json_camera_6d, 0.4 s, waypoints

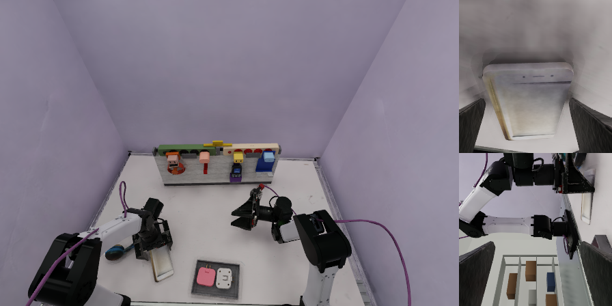R 20 252 770, -99 -13 8, -3 69 72, 86. L -293 404 803, -3 68 74, 90 -30 32, 87. Camera 880, 3 -69 -72
{"right": {"position": [0.020, 0.252, 0.770], "rotation": [0.152, -0.712, 0.685, -0.033, 0.689, 0.724], "gripper": 0.086}, "left": {"position": [-0.293, 0.404, 0.803], "rotation": [-0.438, -0.672, 0.597, 0.898, -0.305, 0.317], "gripper": 0.087}}

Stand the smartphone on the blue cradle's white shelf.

{"right": {"position": [0.020, 0.252, 0.770], "rotation": [0.152, -0.711, 0.686, -0.034, 0.690, 0.723], "gripper": 0.087}, "left": {"position": [-0.293, 0.404, 0.806], "rotation": [-0.433, -0.679, 0.593, 0.900, -0.295, 0.320], "gripper": 0.030}}
